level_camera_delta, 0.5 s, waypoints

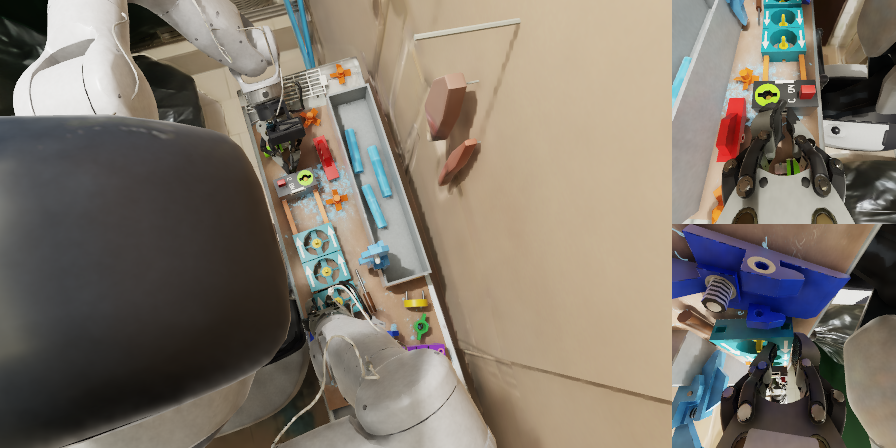R -27 1028 21, -17 94 30, -93 -6 -35, 20. L -97 1012 310, 29 49 -82, -94 0 -33, 0. Camera 1056, 0 98 19, 100 0 0

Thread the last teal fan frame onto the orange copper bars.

R499505500500500500480 L500500501501499499500
